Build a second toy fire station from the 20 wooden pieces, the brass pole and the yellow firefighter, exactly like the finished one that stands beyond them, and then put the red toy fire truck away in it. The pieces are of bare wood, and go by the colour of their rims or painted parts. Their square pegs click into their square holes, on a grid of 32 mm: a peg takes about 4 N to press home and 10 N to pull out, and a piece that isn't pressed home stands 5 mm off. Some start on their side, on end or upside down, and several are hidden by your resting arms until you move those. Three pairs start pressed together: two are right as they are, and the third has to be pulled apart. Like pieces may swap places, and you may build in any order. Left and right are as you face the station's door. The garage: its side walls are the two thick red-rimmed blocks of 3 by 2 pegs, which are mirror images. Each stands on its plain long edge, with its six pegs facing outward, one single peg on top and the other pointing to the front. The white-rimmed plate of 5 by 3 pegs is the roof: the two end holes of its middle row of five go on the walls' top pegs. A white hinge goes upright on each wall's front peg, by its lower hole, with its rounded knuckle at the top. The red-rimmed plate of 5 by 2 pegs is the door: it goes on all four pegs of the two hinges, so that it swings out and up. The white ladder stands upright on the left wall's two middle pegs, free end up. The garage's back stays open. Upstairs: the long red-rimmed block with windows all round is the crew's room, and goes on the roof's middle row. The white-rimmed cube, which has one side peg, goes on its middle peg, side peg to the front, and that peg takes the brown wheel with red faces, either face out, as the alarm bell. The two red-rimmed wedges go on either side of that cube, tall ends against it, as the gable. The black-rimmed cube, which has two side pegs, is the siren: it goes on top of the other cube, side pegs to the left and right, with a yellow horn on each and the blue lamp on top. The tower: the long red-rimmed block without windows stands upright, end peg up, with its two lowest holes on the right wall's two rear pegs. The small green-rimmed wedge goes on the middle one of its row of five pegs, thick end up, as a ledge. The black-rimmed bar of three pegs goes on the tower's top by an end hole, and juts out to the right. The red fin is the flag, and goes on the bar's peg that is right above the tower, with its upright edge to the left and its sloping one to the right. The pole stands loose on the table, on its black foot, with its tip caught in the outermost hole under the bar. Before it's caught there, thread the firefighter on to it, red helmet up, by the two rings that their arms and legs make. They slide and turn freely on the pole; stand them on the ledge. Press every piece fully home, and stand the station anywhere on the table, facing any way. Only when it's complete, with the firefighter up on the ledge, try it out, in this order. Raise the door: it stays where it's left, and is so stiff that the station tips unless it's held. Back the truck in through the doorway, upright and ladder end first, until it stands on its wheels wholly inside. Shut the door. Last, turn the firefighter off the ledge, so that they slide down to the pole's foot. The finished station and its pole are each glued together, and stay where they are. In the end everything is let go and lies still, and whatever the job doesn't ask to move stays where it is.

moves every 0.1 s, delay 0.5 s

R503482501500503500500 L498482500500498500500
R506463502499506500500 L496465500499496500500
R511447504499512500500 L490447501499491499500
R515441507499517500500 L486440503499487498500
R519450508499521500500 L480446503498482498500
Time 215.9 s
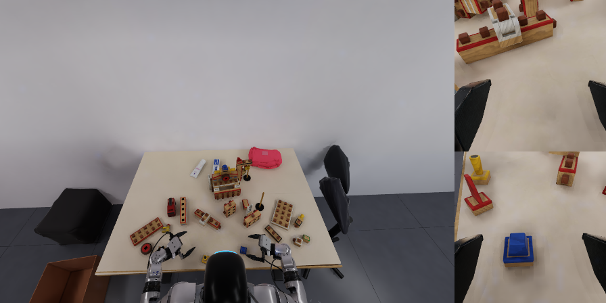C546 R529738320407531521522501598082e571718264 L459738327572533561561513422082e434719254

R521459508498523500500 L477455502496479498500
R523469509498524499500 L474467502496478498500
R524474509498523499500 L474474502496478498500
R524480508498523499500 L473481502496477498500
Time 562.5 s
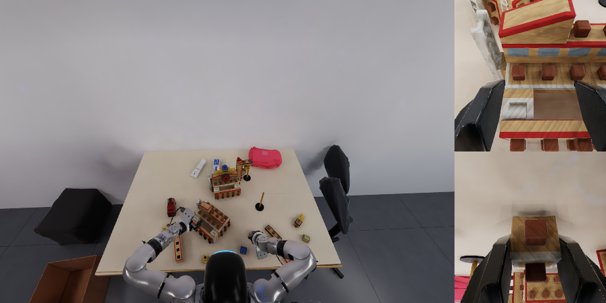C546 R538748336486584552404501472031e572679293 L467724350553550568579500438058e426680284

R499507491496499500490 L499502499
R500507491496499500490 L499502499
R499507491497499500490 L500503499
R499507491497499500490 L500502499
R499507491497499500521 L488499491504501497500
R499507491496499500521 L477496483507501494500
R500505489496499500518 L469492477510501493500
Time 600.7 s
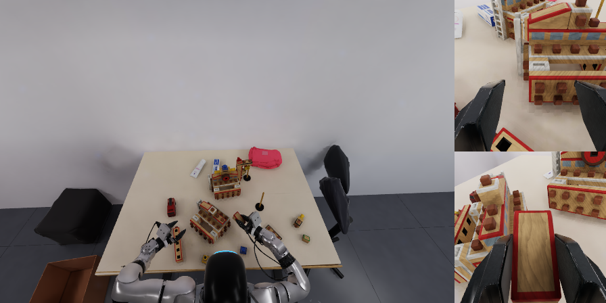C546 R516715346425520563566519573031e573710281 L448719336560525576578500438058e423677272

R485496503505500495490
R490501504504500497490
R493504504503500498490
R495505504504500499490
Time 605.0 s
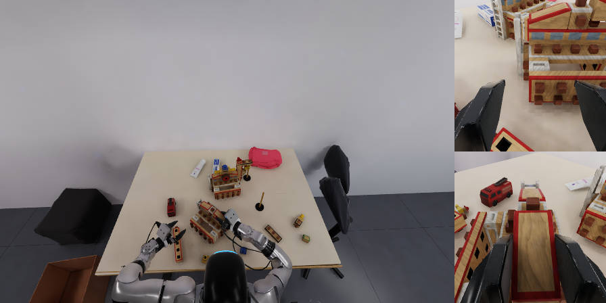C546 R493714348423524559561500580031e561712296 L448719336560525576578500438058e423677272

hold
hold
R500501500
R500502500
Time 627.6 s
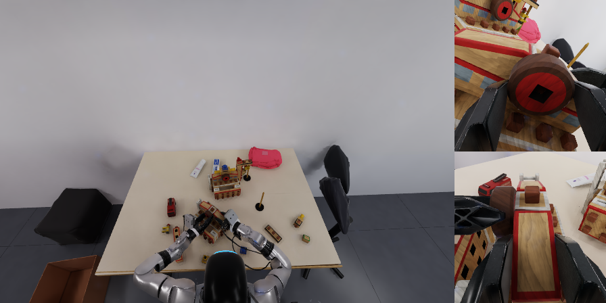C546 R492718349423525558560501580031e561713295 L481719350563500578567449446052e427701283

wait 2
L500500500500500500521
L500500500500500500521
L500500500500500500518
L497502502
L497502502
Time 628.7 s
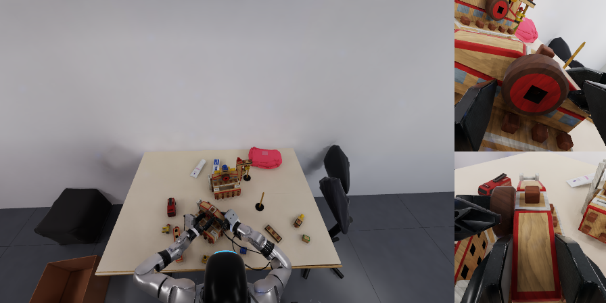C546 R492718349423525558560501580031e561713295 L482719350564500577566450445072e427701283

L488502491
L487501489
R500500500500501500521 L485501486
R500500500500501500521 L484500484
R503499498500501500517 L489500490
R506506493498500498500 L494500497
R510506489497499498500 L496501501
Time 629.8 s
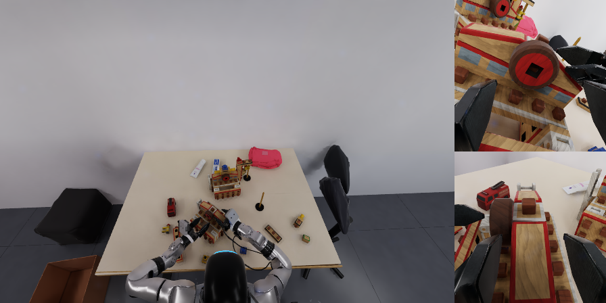C546 R493715349423521560562500579050e562713295 L476719343564500577567451444072e424697277

R527505484496511499500 L497504501
R533508488497516500500 L497504501
R537509491497518500500 L497504501
R526509495498513499500 L497504501
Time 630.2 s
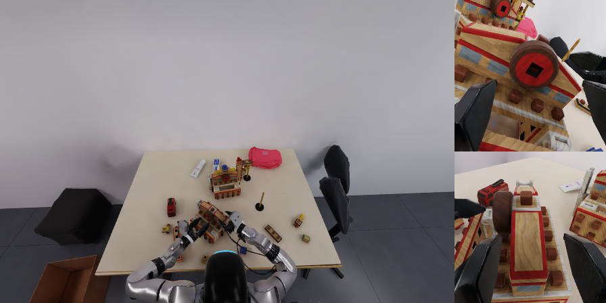C546 R498714346424521561562499578050e566712291 L476718343564499577566450444072e424698276

R527509497498513499500 L497504501
R532514498497516499500 L497504501
R529516497497514499500 L497504501
R529513499498514499505 L498503500
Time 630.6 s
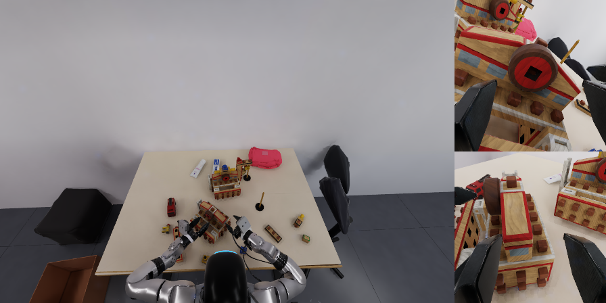C546 R507714342431522569570500571050e572711283 L476718343564499577566450444072e424698276

R535515500498516498505 L498502500
R530515499498513498500 L499502500
R531514500498514498500 Le500505496
R535517500498516498500 Le500505496
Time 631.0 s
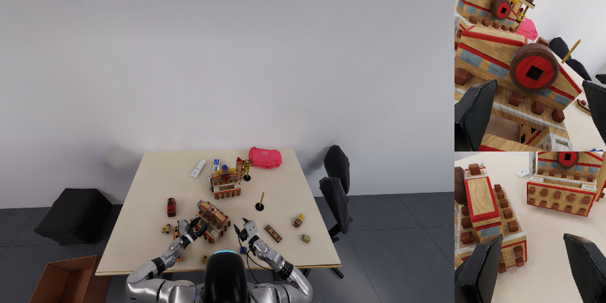C546 R519717341447523581584502554050e575711274 L476718343564499577567450445072e424698276

R530517499497514498500
R532518499497514498500 L500498501
R536519499496516498500
R531519498496514498500
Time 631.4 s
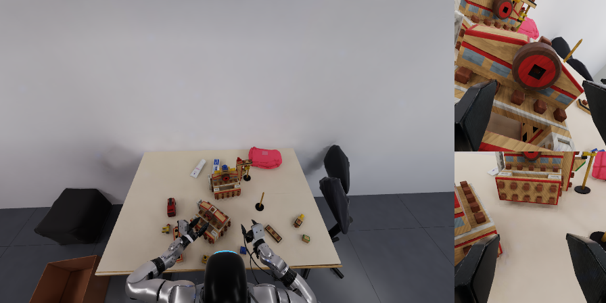C546 R529719341461522589592503539054e576711267 L475719343563500578567450445072e424698276

R532518498497514498500
R536521497496516498500
R531520497496514499500
R532520497496514499500
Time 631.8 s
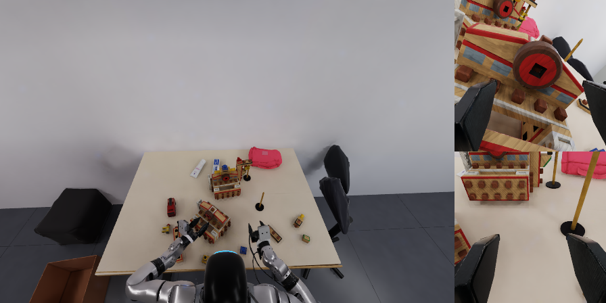C546 R540722342477522595597503523055e576711262 L475719343563500578567450446072e424699275

R536521497496516499500
R531521496495514498500
R532521496495515498500
R535522495495516498500
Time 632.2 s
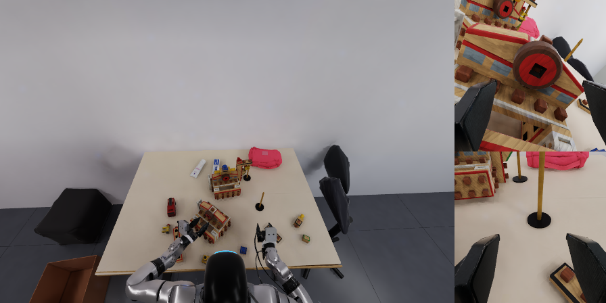C546 R551725342495522597600503504055e575713259 L475719343563500578567450446072e424699275

R530520496495513499500
R531519496495514499500
R535521497495516499500
R529520496495514499500 Le500505496
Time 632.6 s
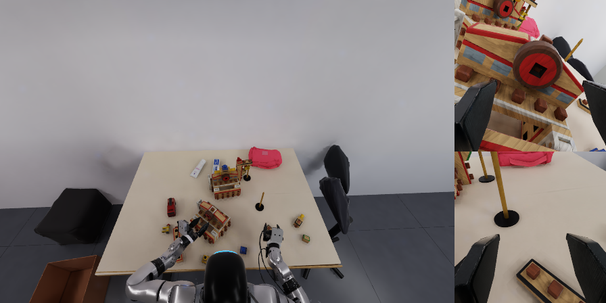C546 R561728343510522597599504488055e573714257 L475719343563500578567450446072e424699275

R531520496495514498500 Le500505496
R532520497495515499500
R528519497495513499500 L500497502
R524519498494512499500
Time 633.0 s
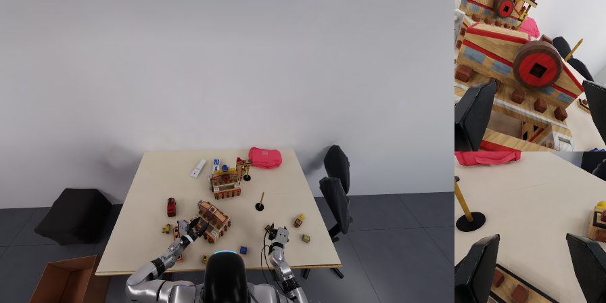C546 R573732343529523593595505469055e572717258 L475719343563500578567450446072e424699275

R521517499494510499500
R519517499495509499500
R516517497495508498500
R510514497495505498500
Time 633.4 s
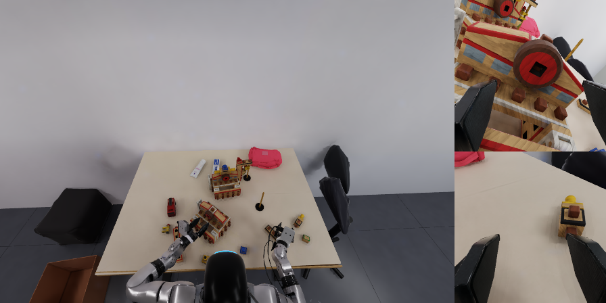C546 R584735344545524586588505452055e570719261 L475719343563500578567449446072e424701274

R507512499495504498500
R506512499495503499500
R506513500495503499500
R506513500494503499500
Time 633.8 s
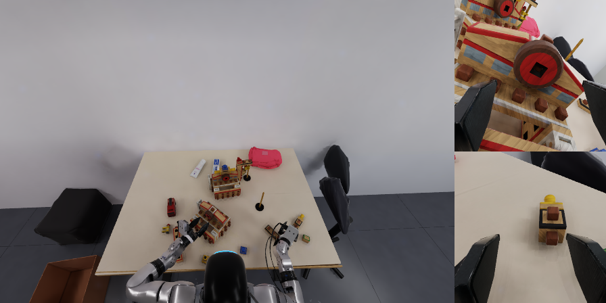C546 R591738345556525579581505442055e568721265 L475719343563500578567450446072e424700274

R506512501495503499500
R504513500495502499500
R501513498494501499500
R499510497495499498500
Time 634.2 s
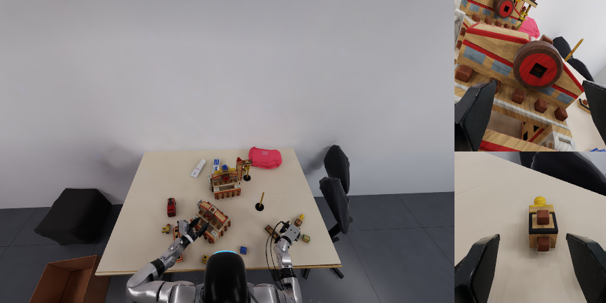C546 R594739346560524576577505437055e568722267 L475719343563500578567450446072e424700274

R497510497495498498500
R497510497495498499500
R497510497495499499500
R497510497495499499500
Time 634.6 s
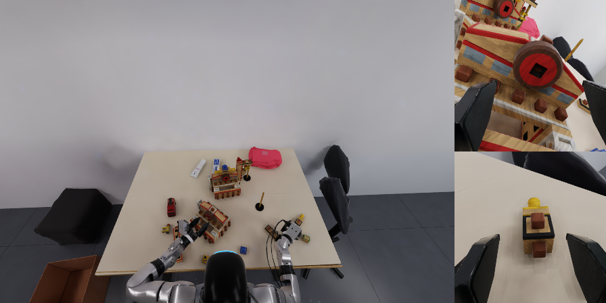C546 R597740347564525572574505433055e567722270 L475719343563500578567450446072e424700274

R497510497495498499500
R497510497495498499500
R497510497495498499500
R497509497495498499500
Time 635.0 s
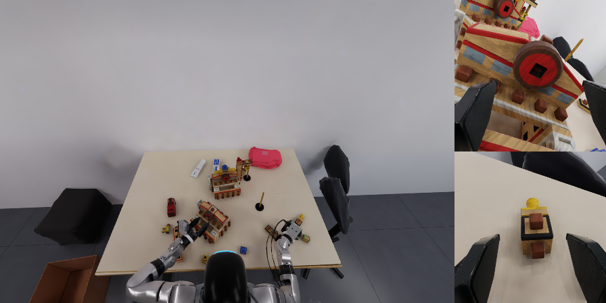C546 R597740347565525572574505432055e567722270 L475719343563500578567450446072e424700274

R497509497495498499500
R497509497495498499500
R497509498495499499500
R503512502495498499500
R509512507496498499500
R509511506497499498500
R508509505497499498500
R507509505497499498500
R506510506497499499500
R505508503497499498500
R503509502497499499500
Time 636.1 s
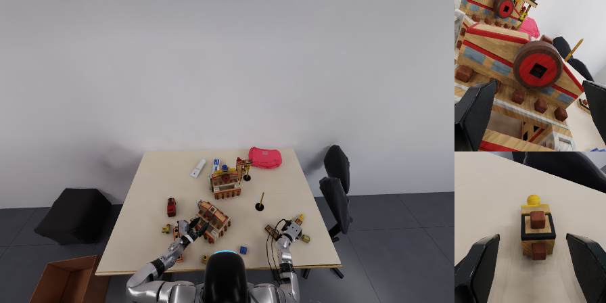C546 R599742349564526572574504433055e566722272 L475719343563500578567450446072e424700274

R503508503497498499500
R503507504
R503508503497499499500
R503507503498499498500
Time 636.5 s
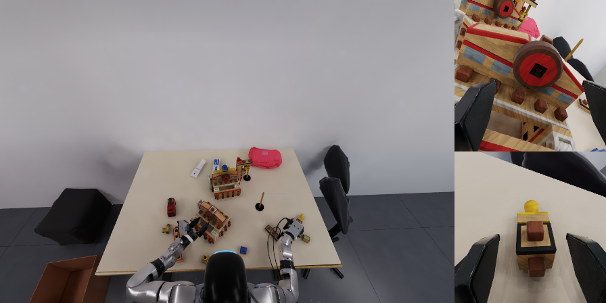C546 R602743351564526572574503433055e566722275 L475719343563500578567450446072e424700274

R500507502498499498500
R498507500497498499500
R497506500497498499500
R497505500497498499500
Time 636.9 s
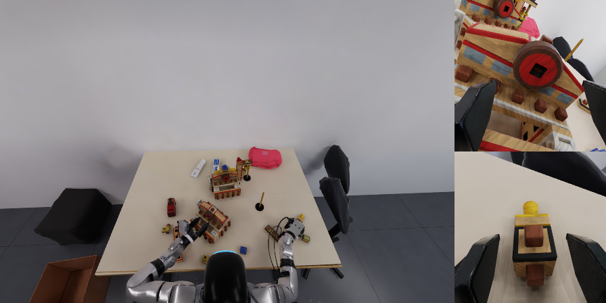C546 R604744353564526572574503433055e566721277 L475719343563500578567450446072e424700274

R498505499497499499500
R498505499497499499500
R498505499497499499500
R498505500497499499500
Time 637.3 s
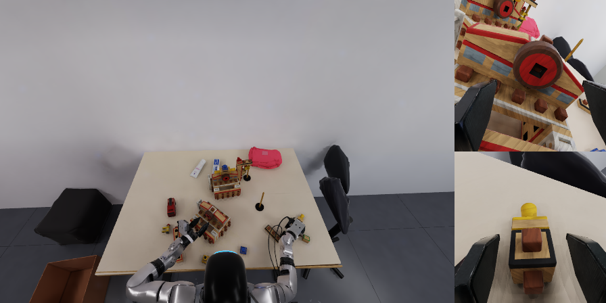C546 R605744353564525572574503433055e565721278 L475719343563500578567450446072e424700274

R497505500497499499500
R498504499497499499500
R498504500
R498504500
R499503500
R499503500
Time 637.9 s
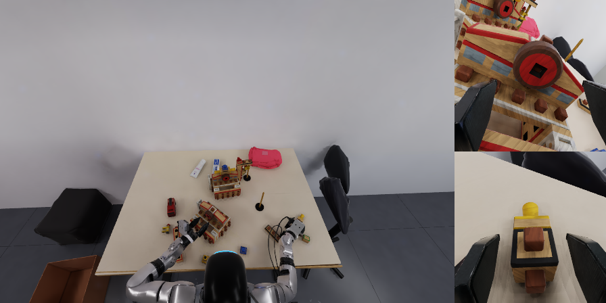C546 R604744353564525573574503433055e565721278 L475719343563500578567450446072e424700274

R499503500
R499503500
R499503500
R498503500
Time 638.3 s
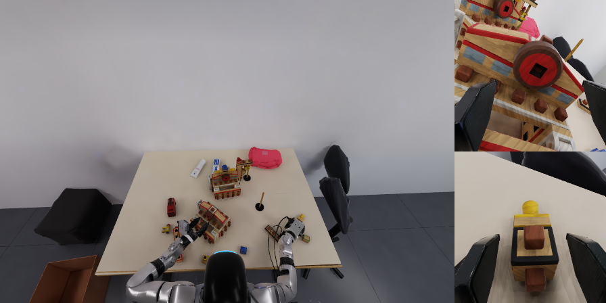C546 R604745353564525572574502433055e565721278 L475719343563500578567450446072e424700274

R499502500
hold
R499502500
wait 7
R500499500
R500498500
R500498500
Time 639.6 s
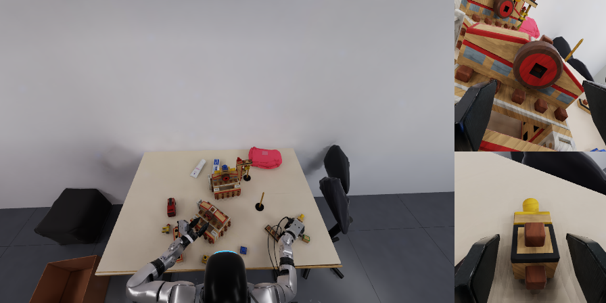C546 R604745353564526572575501434055e565721278 L475719343563500578567450446072e424700274

R501498500
R501499500500500500460
R501499499500500501460
R501499499501500501460
R500499500501500501470
R501499500501501501470
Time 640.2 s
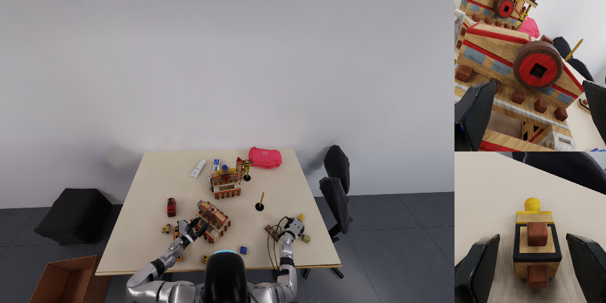C546 R604745354563526573575500434055e565721278 L475719343563500578567450446072e424700274

R501499499501501501470
R501496499
R500493500
R501489500
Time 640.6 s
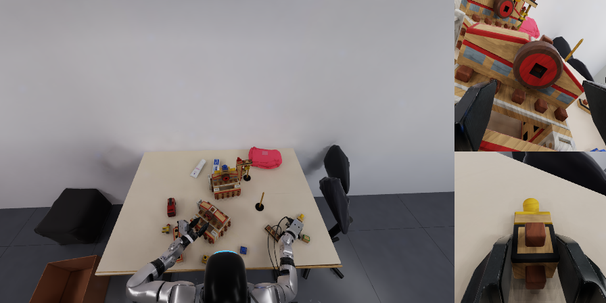C546 R604745353563527573575500434031e565721278 L475719343563500578567450446072e424700274

R501486499
R501483499
R500482499
R500487500
R500494500
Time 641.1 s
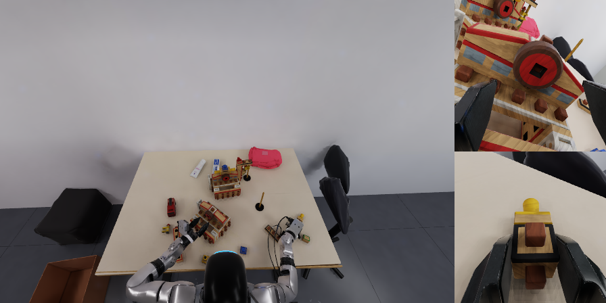C546 R604744354563526573576500435031e566721278 L475719343563500578567450446072e424700274

R501498499
R502498499
R502498499
R502498499
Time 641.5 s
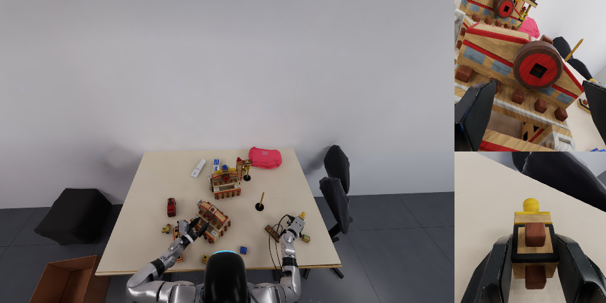C546 R604738354563526573576500434031e568719277 L475719343563500578567450446072e424700274

R502498499
R502499499
R502498499
R502498499
R502498499
R502499499
R502499499
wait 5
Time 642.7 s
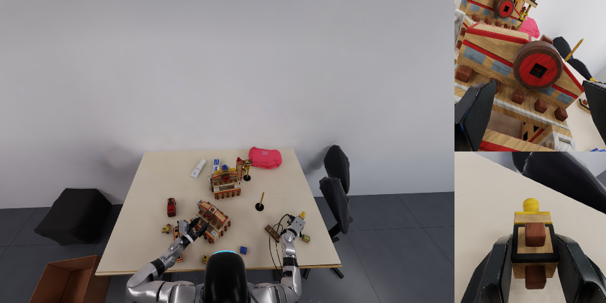C546 R604738353563527573575500434031e568719277 L475719343563500578567450446072e424700274

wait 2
R492489500500493499490
R484478501500487499490
R470475503500482500490
R460477506500481501490
R462483504500484501490
R463484503500485501490
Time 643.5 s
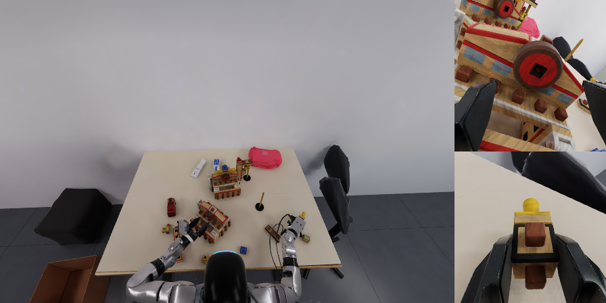C546 R604738353563526573575501434031e568719277 L475719343563500578567450446072e424700274

R461485503500485501490
R459485503500484500490
R458486502500485500490
R458487501500485500490
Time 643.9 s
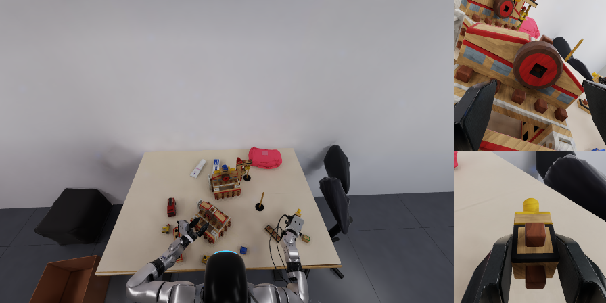C546 R595730353549526583586500449031e573715271 L475719343563500578567450446072e424700274

R457489501499486500490
R471493501499490500490
R470493501499490500490
R467492501499489500490
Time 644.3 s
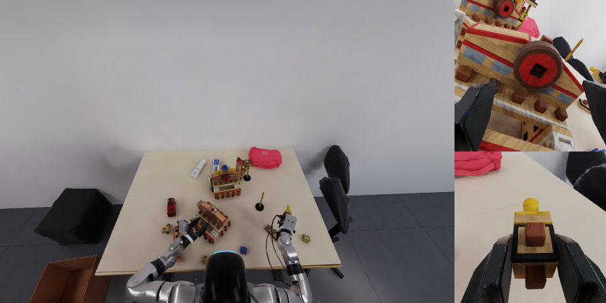C546 R582724354533526591594500466031e574713269 L475719343563500578567450446072e424700274

R459489501500487500490
R471493500499491500490
R471494500499490500490
R467493501499489500490
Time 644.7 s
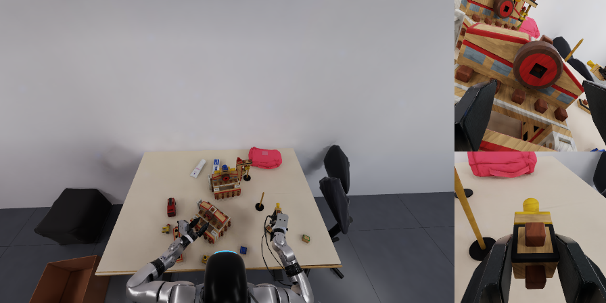C546 R569720355518526595598500481031e575712270 L475719343563500578567450446072e424700274

R460490501499487500490
R471495500499491500490
R471497500498490500490
R467495500499489500490
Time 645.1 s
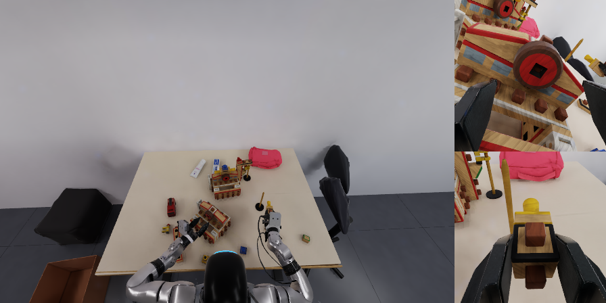C546 R558716355506525597600500494031e575711273 L475719343563500578567450446072e424700274

R459490501499487500490
R471496500498491500490
R470497500498490500490
R466496500498489500490
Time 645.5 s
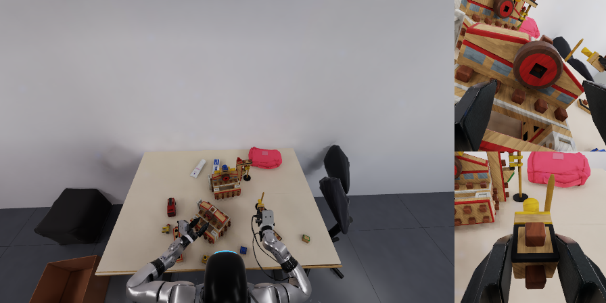C546 R547712355493525597600499507031e574710278 L475719343563500578567450446072e424700274

R459491501499487500490
R471497500498491500490
R472498500498491500490
R467496501498489500490
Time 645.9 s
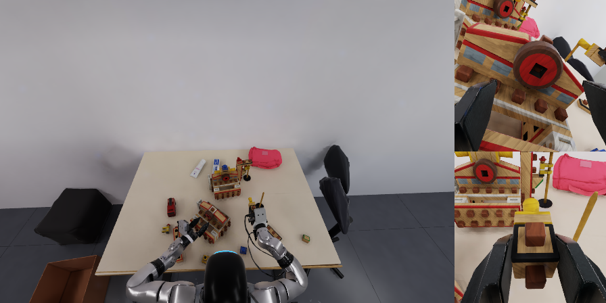C546 R535709356481525595598499520031e572709283 L475719343563500578567450446072e424700274

R459491501499486500490
R472497501498490499490
R471497500498490499490
R466496501498488499490
